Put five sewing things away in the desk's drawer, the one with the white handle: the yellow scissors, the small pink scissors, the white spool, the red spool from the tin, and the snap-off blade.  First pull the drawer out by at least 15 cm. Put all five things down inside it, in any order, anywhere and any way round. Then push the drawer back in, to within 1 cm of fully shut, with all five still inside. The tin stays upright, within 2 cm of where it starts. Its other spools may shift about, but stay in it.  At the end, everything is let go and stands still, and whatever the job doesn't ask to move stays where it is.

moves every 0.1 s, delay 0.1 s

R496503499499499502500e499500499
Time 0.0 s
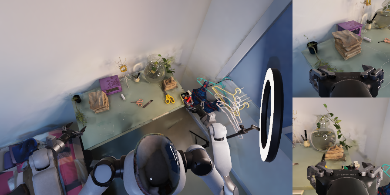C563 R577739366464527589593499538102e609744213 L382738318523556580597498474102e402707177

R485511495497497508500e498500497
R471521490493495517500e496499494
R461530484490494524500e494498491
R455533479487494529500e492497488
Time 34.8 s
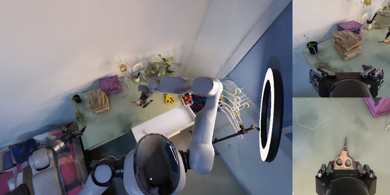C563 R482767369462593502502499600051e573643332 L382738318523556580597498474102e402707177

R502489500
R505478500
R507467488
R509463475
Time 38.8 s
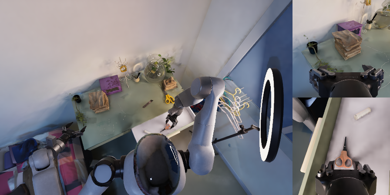C563 R541790324478592467440514579051e568635327 L382738318523556580597498474102e402707177

R499501502
hold
R499501500500500500514
R500500500500500500513
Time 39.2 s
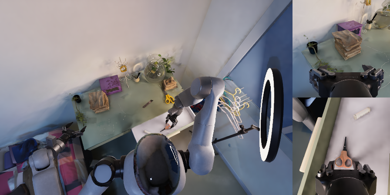C563 R541790324478592467440514579051e568635327 L382738318523556580597498474102e402707177

R500500500500500500511
hold
hold
hold
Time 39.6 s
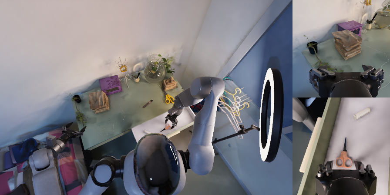C563 R541790324478592467440514578063e568634326 L382738318523556580597498474102e402707177

hold
R500479500
R500458500
R500447501e533465463
R500447500e542470462
R482453512501501502479
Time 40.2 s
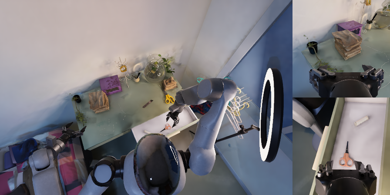C563 R542774324479592466440515578063e573625317 L382738318523556580597498474102e402707177

R469461524501500501479
R466466532501499500485e502498497
R465467535e507504502
R476480522
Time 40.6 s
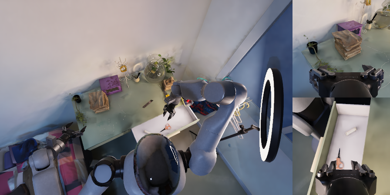C563 R531758333479592466440515579042e576620311 L382738318523556580597498474102e402707177

R491494508
hold
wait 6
R495501507501499501500e499504505
R480506527502496502500e493515518
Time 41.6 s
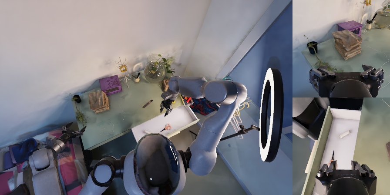C563 R526755338478592467440513579042e577622313 L382738318523556580597498474102e402707177

R461510550504494504500e486530534
R444514562506493506500e481541541
R438514561505495507500e480546540
R443512550504497507500e482543533
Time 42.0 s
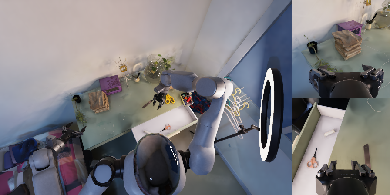C563 R511760356475592470433506574042e573633324 L382738318523556580597498474102e402707177

R462508533503499506500e488530520
R483503515501500503500e495513508
R496501505
hold
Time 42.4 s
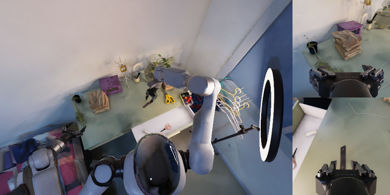C563 R499762368470591472432500573042e569643332 L382738318523556580597498474102e402707177

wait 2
R499502499
R499505498
R499507497e511510504
R499508496500501500500e514512505
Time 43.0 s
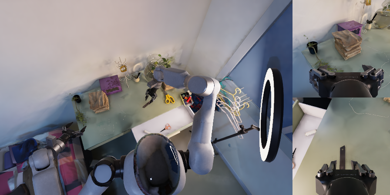C563 R499764368470591473431499573042e569644333 L382738318523556580597498474102e402707177

R498506495
R498506496
R500505498
R500504499e511511504
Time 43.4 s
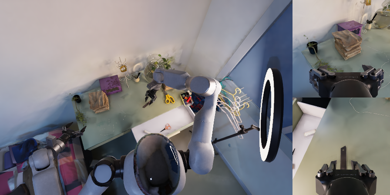C563 R498766366469591473432499573042e572648334 L382738318523556580597498474102e402707177

R500504500e513513504
R499503499
R500503500
R501504501
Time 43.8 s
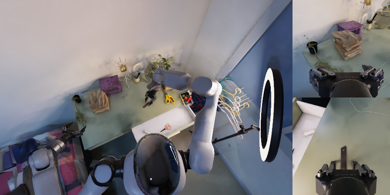C563 R498767366469591472432499573042e575651335 L382738318523556580597498474102e402707177

R501505501e508510503
R500500500
hold
hold
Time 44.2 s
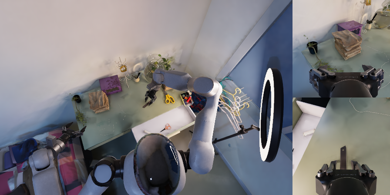C563 R498767366469591473432499573042e577653336 L382738318523556580597498474102e402707177

hold
R501501500
R501502500
R501502500500500500460
R500502500500500500460
R500502500500500500469
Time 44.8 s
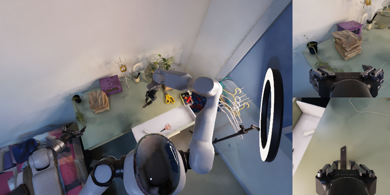C563 R498768366469591473432499573024e577653336 L382738318523556580597498474102e402707177

R500501500500500500483
R500501500500500500483
R500501500500500500483
R514491495
R528480489
R520472481e530481483
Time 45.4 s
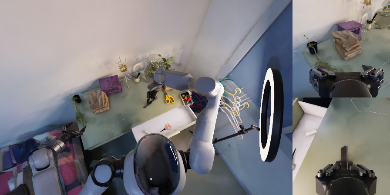C563 R501766364469591472432499573018e580651334 L382738318523556580597498474102e402707177

R504471474e520481484
R497482480
R499492494
R500498500
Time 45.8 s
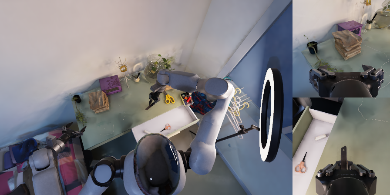C563 R504758357469591472432499573018e587645329 L382738318523556580597498474102e402707177

hold
R500498501
R500498501
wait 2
R499501492502494499490e496495498
R498506470507480498490e488486495
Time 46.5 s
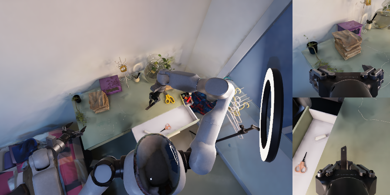C563 R504758357470591473431499572018e586644329 L382738318523556580597498474102e402707177

R500511441510462497490e478475490
R510514417509450496490e472468486
R523514410505449496490e471467483
R532512418501456495490e475472483
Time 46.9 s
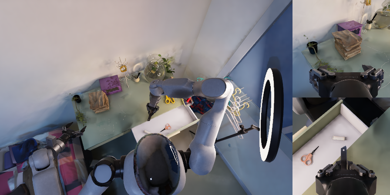C563 R505762334488596474403495525018e579636325 L382738318523556580597498474102e402707177

R528507445499471495490e483482488
R514503475499488497490e492492495
R503501494
hold
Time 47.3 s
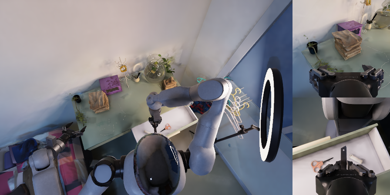C563 R513764315502596472400500491018e572629322 L382738318523556580597498474102e402707177

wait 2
R500516501e495509509
R500550503500501500490e484531527
R502577498e475551539
R503566493498500499490e478547532
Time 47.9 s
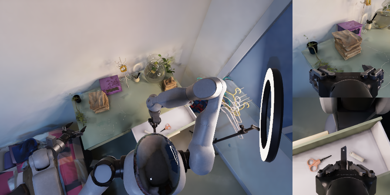C563 R512777317501597474400499491018e569635327 L382738318523556580597498474102e402707177

R503532493e489524515
R500508499
hold
hold
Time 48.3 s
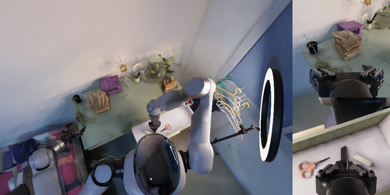C563 R513789315502596472400499490018e565645334 L382738318523556580597498474102e402707177

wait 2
R501501500500500500514
R501500500500500500513
R500500500500500500511
hold
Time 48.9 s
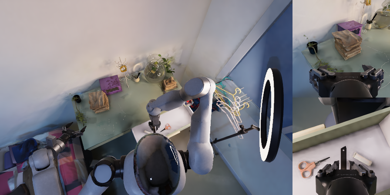C563 R513789315502596472400499490028e565645334 L382738318523556580597498474102e402707177

hold
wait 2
R500480499
R500460499
R499449503e534480484
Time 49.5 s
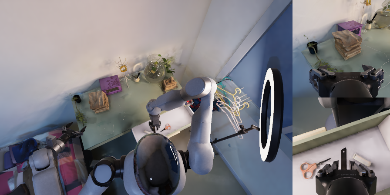C563 R513785314502596472400500491030e567643332 L382738318523556580597498474102e402707177

R499449502e538485485
R492456509506495505534
R488462519512489507534
R486466523514488507524
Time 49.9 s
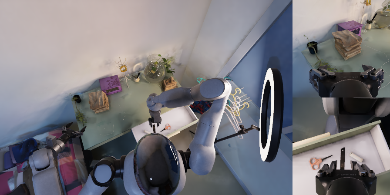C563 R512766318501597478401498486048e578635325 L382738318523556580597498474102e402707177

R484469526514488507507e519491487
R490482515508493504500e514499495
R496493502502498502500
hold
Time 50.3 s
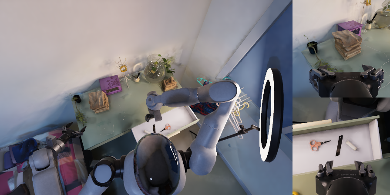C563 R508757325496600492404494473063e583630320 L382738318523556580597498474102e402707177

hold
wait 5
R499501504e499500500
R498504515502500502500e497499500
R496508531504500504500e495497499
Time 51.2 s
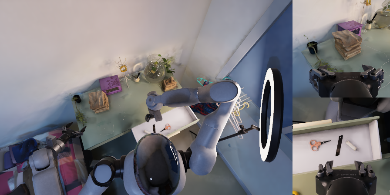C563 R508757325496600493404494472063e583630320 L382738318523556580597498474102e402707177

R499510544505500504500e492495498
R503510555506499504500e489493497
R509510563507498504500e488492496
R518508566508498503500e487492496
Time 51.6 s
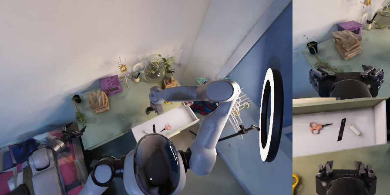C563 R507761345488599501406489468063e580628319 L382738318523556580597498474102e402707177

R528505566507498500500e487492495
R537501562506497498500e486492495
R542497558506496497500e487492495
R547494550504496496500e488493495
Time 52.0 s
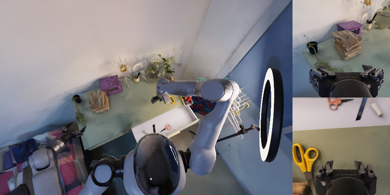C563 R519762369487599509408491461063e575625317 L382738318523556580597498474102e402707177

R546492541503497495500e489494495
R542491533502499495500e490495496
R533492523501499496500e492496497
R522494515501500497500e495498498
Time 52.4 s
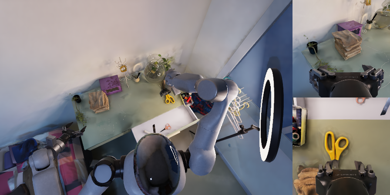C563 R536759383492599512410498457063e571623316 L382738318523556580597498474102e402707177

R509497506e497499499
R502499502
hold
hold
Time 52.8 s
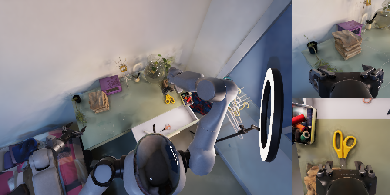C563 R540758385494599512410499457063e570623316 L382738318523556580597498474102e402707177

hold
R502509500e500505505
R504527499500498500500e501513513
R505533498e501516516
R504521494e501510510
R501506498
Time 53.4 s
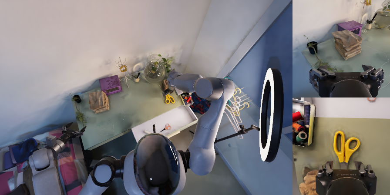C563 R541766385493599513411500455063e570626319 L382738318523556580597498474102e402707177

hold
hold
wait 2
R501501500500500500460
R501501500500500500460
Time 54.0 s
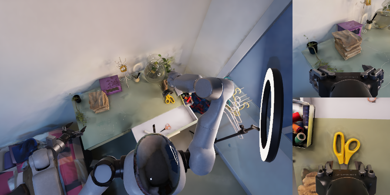C563 R541767385493599512411499455058e571626320 L382738318523556580597498474102e402707177

R500500500500500500460
R500500500500500500462
R500500500500500500462
R500500500500500500462
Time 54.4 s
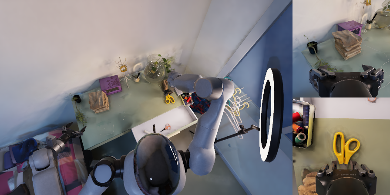C563 R541767385493599512411499455038e571627320 L382738318523556580597498474102e402707177

R498490486
R497480472
R499470465e519476470
R501465464e525476465
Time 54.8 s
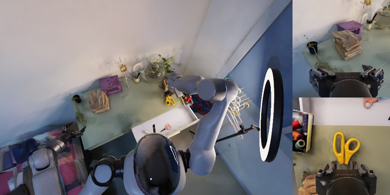C563 R541762378494599512410500455038e572622314 L382738318523556580597498474102e402707177

R499477478
R498492492
R500499498
hold
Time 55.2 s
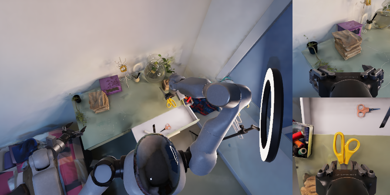C563 R541755371493599512411500455038e577617307 L382738318523556580597498474102e402707177

hold
R500499500e499499499
R503499502502497499490e499498498
R507499505505493498490e498496495
R509499506507490497490e498495493
R510499505507487497490e497494491
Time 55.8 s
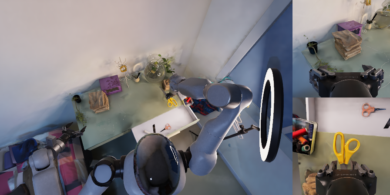C563 R543755373495598517414504449038e577616305 L382738318523556580597498474102e402707177

R510499503508484497490e496492489
R510498499508482497490e496491488
R508499492506479497490e497491486
R506500486504477496490e496491486
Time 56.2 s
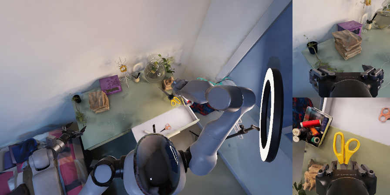C563 R546754374493596527430515430038e576613301 L382738318523556580597498474102e402707177

R505502478502476496490e496491485
R503503471500474497490e496491485
R505504464498474497490e496491484
R507505459497475496490e496492484
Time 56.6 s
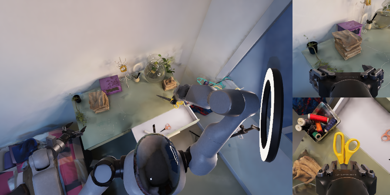C563 R547755366487596526462520409038e574609295 L382738318523556580597498474102e402707177

R508506456495477496490e497493486
R509506455493479497490e497494487
R510505459493482497490e497495489
R510504465494485497490e497496490
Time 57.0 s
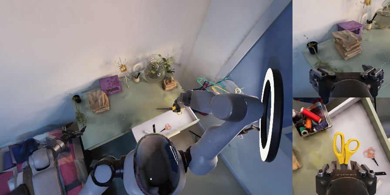C563 R550757348485598514496514401038e573607290 L382738318523556580597498474102e402707177

R508503473496489498490e497497492
R506502483497494499490e498498495
R503500492e499499498
R501500498
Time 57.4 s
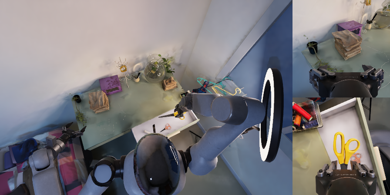C563 R552758339485599507510508401038e573606288 L382738318523556580597498474102e402707177

hold
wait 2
R501507501e498502507
R501524503e497511526
R501544505e497523548
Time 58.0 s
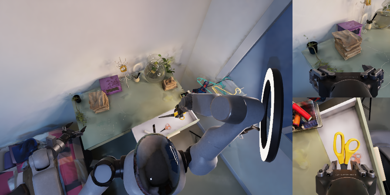C563 R552760340485599507510509401038e572608291 L382738318523556580597498474102e402707177

R500559501e497534561
R500563496e497541562
R500556491e498540551
R500537492e499529532
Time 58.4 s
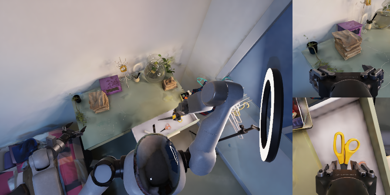C563 R553782340486599507510509401038e572619311 L382738318523556580597498474102e402707177

R499516496e500513514
R499504501
R499500502
hold
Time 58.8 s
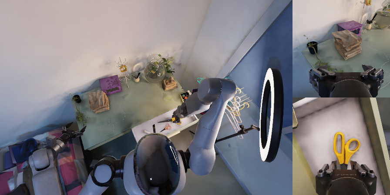C563 R553788338486599506510508401038e572625318 L382738318523556580597498474102e402707177

hold
R500500501501500500514
R500500501501500500514
R500500499500500500512
hold
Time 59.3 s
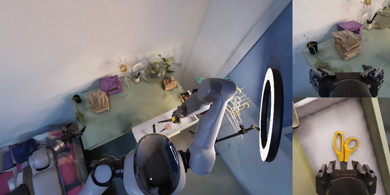C563 R552788339486599507510509401049e572625318 L382738318523556580597498474102e402707177

hold
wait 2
R500481500
R500462500
R500453503e529469454
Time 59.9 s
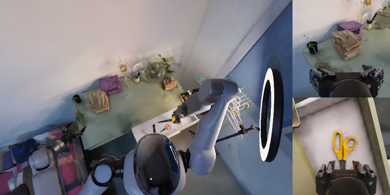C563 R552784338486599506510508401051e573622314 L382738318523556580597498474102e402707177

R501452502e537474451
R498460512503494497474
R502468522505487492474
R502483518504491494482e502495490
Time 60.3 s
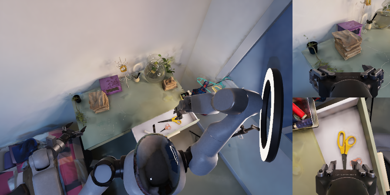C563 R553767340489599507517508402037e580612298 L382738318523556580597498474102e402707177

R500493509502498498500e511501497
R498499501
hold
hold
